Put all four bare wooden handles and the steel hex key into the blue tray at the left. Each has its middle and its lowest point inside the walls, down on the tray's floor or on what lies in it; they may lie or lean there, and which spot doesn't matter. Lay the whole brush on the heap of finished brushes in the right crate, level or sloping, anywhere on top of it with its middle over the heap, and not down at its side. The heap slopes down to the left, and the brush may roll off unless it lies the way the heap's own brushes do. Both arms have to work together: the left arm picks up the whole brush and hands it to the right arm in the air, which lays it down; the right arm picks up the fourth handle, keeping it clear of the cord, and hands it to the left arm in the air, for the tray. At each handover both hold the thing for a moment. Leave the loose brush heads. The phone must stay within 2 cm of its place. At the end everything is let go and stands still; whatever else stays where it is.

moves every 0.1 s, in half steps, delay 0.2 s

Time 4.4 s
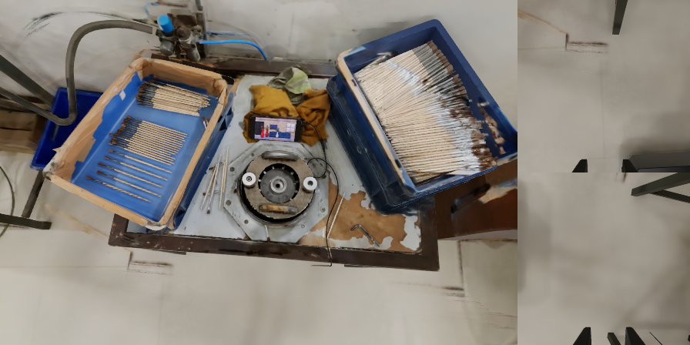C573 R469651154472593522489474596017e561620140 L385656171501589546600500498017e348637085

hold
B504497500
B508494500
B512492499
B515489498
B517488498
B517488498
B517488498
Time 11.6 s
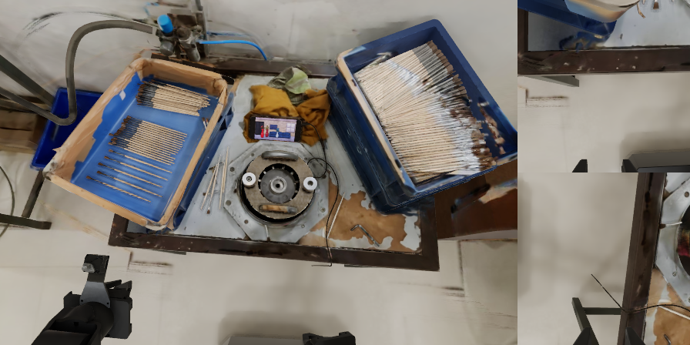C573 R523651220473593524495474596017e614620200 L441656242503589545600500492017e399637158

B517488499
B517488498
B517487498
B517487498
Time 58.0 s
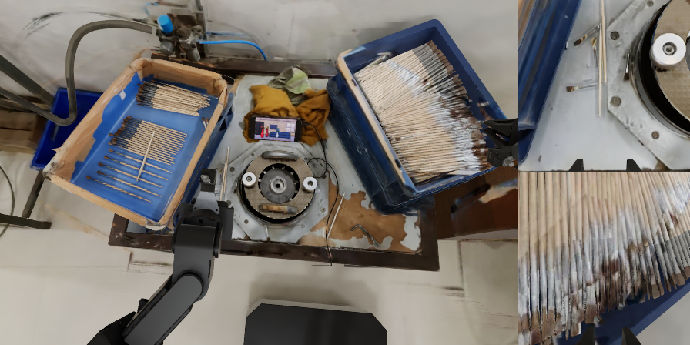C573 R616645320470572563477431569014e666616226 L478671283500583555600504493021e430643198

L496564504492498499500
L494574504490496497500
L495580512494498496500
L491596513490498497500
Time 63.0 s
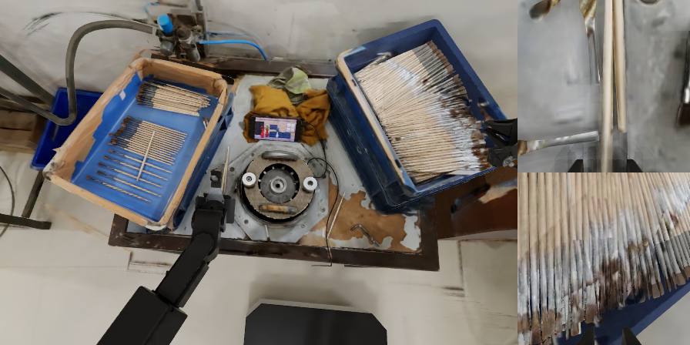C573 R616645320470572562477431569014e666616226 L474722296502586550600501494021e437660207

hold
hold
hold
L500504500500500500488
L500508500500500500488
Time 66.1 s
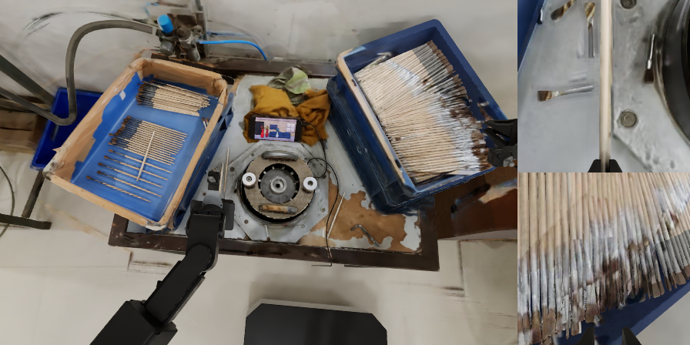C573 R616645320470572563477431569014e666616226 L477699287502588547600502493004e433651202

L512362473506504506497e493464488
L483372483504504506497
L453378493504506506497
L420420508502498504497
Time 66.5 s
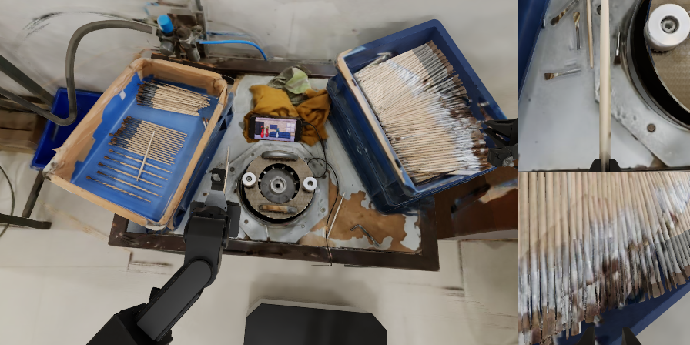C573 R616645320470572563477431569014e666616226 L481675282502589545599504487004e432644200

L405456521502492502497
L405480523500494502497e488472471
L431484513500494500497e492470476
L425484511500490502497
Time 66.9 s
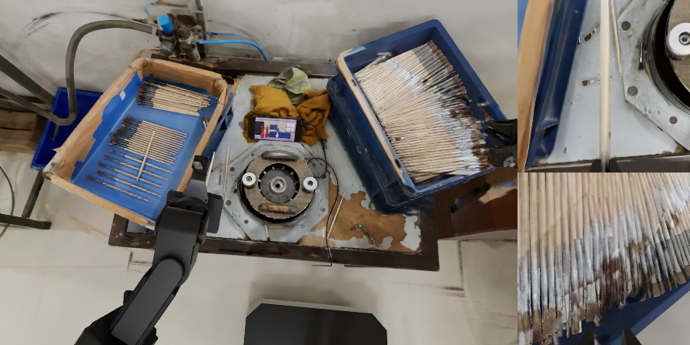C573 R616645320470572563477431569014e666616226 L467665286501589545598507484004e430639197

L423494516498496502497
L409498521498494502497
L425492513500492500497
L425492511500492500497
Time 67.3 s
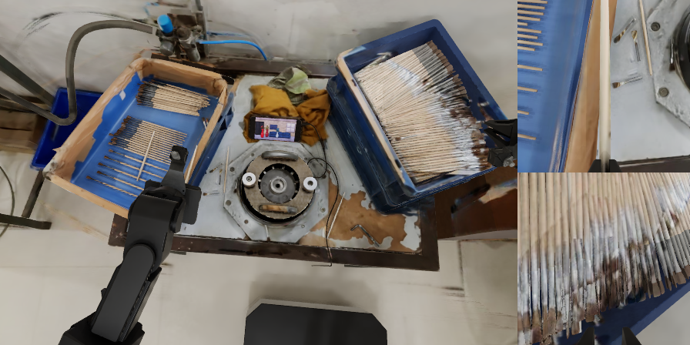C573 R616645320470572563477431569014e666616226 L458665289499590544598510482004e430637196

L421492514500496502497
L405494519498494500497e502480498
L431492515500494500497e502478500
L437506517500492500497
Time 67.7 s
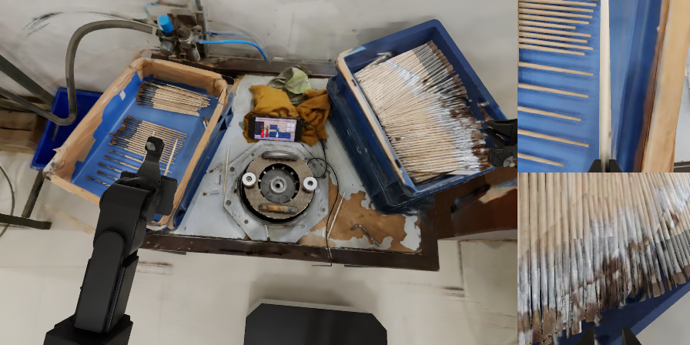C573 R616645320470572563477431569014e666616226 L445665293499590543598511481004e430636196

L439526520
L430538525496496500497
L453528517
L475544514
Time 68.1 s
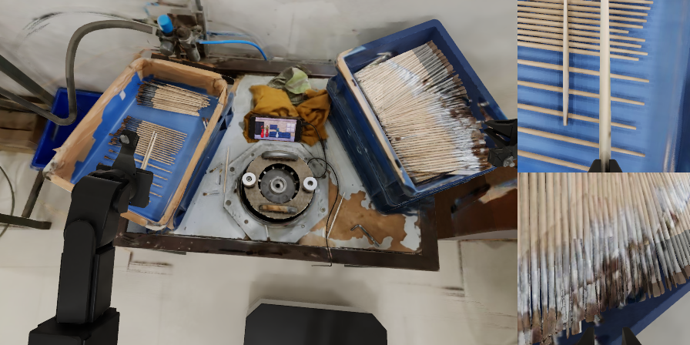C573 R616645320470572563477431569014e666616226 L434667297498590544598511482004e431634197

L489552511
L493562509
L495550508
L495536508
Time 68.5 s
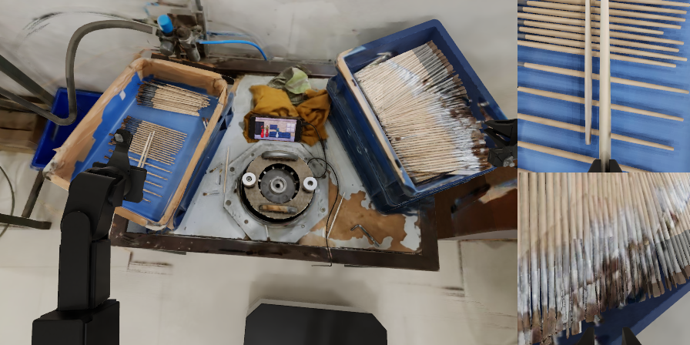C573 R616645320470572563477431569014e666616226 L431677299498590543598510484004e432636200

L494530502
L496526500
L496522500
L496520500
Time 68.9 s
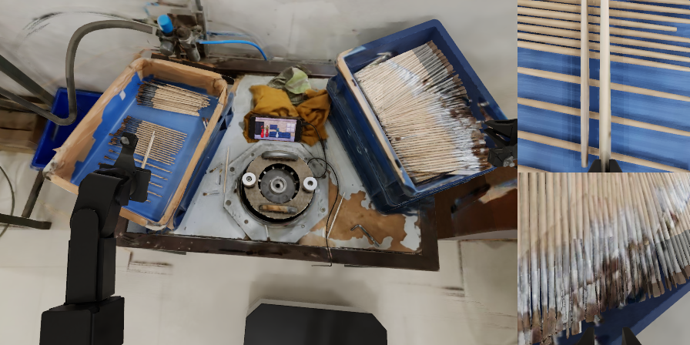C573 R616645320470572563477431569014e666616226 L430682300498590543598510483004e432637202

L498518500
L500518498
L500518500
L500514500
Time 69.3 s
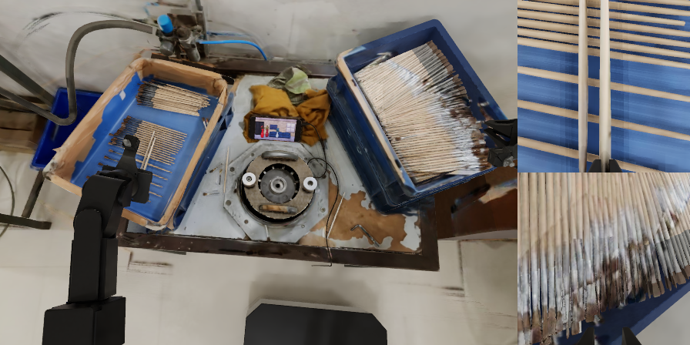C573 R616645320470572563477431569014e666616226 L430685301498590543598510484004e432638202

L500506500
hold
hold
L498502500500500502514
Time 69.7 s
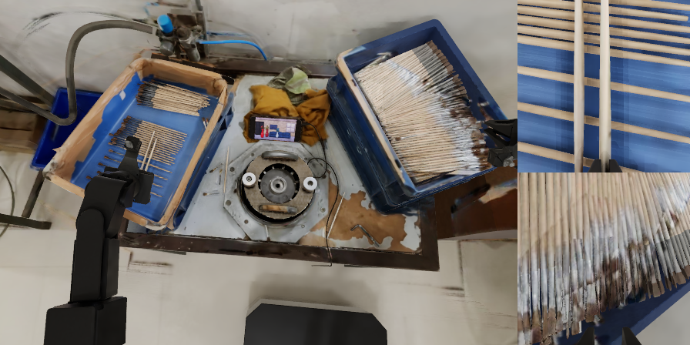C573 R616645320470572563477431569014e666616226 L430686301498590543598510483004e432639202

L498502500500500502511
L500502500500500500508
hold
hold
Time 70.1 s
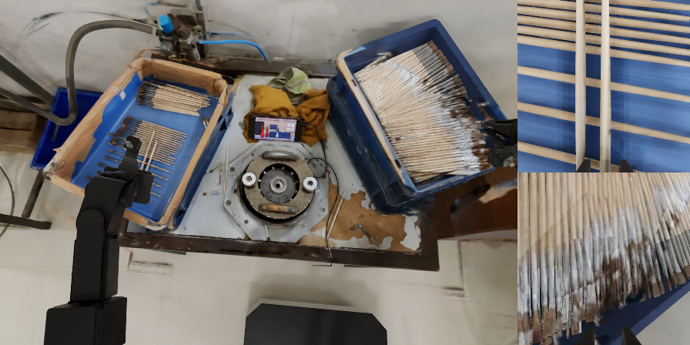C573 R616645320470572563477431569014e666616226 L430687301498590543598510483014e432639202

hold
L500482500500500502508
L500462500500500502508
L506418494502500500505
L511378487
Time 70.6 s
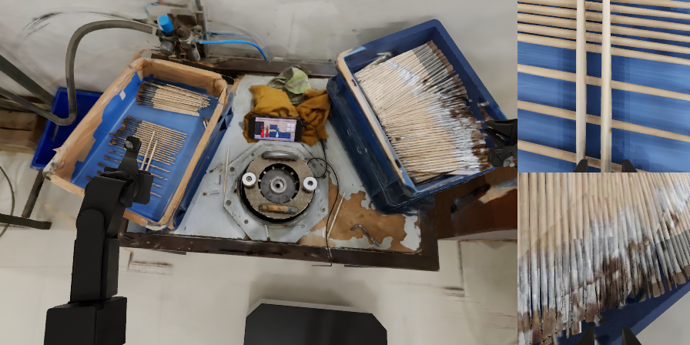C573 R616645320470572563477431569014e666616226 L429684299496591540598511484020e432637201

L546380477512502497500
L578402464516500495500
L585448454512504499500
L583472460512506499500
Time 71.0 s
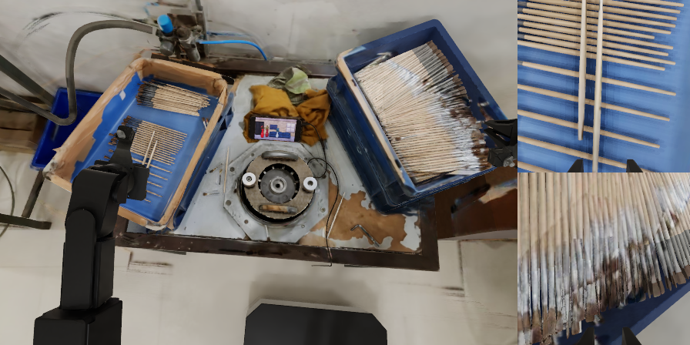C573 R616645320470572563477431569014e666616226 L437668297497590543599510488021e431635199

L580484464510506497500
L556492470506504498500
L552492470508502497500
L558490468510500497500
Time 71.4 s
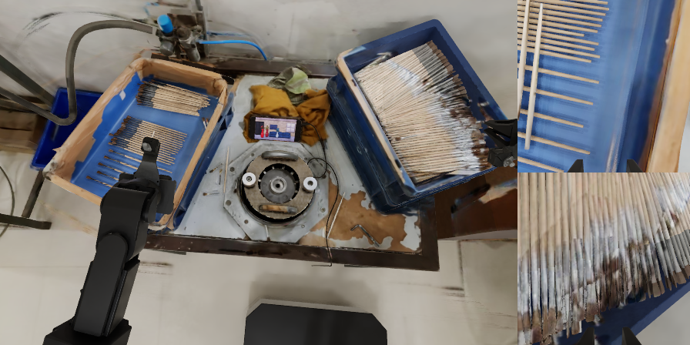C573 R616645320470572563477431569014e666616226 L452665292498588548599509487021e429634194

L571492459508504497500
L556492470506504500500
L554496470508504497500
L560500472510498497500
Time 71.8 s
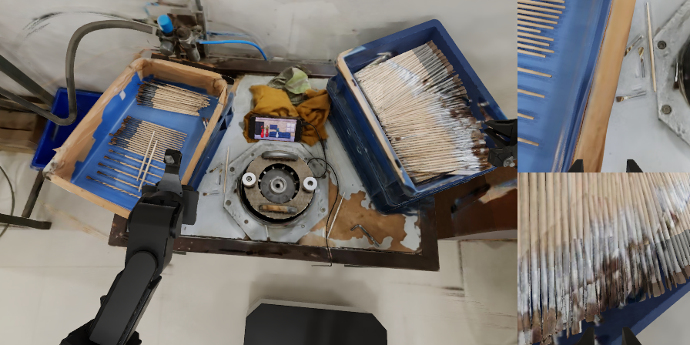C573 R616645320470572563477431569014e666616226 L464665287499585553599508489021e429635193

L576506464508502497500
L560502474508506499500
L547526489508506499500
L542548501512502497500
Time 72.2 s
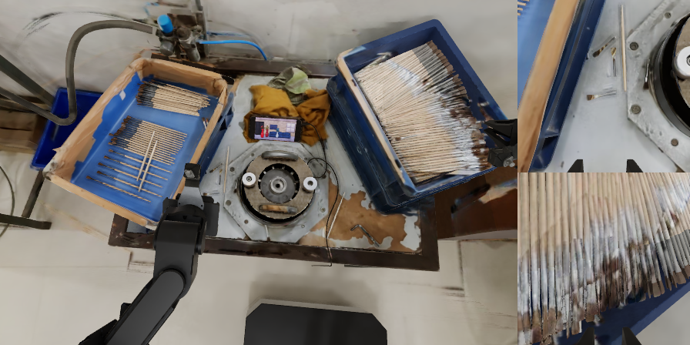C573 R616645320470572563477431569014e666616226 L473666283500582558600505493021e429637194

L548568499510502497500
L538548493
L520546501502506500500
L503550516508502497500
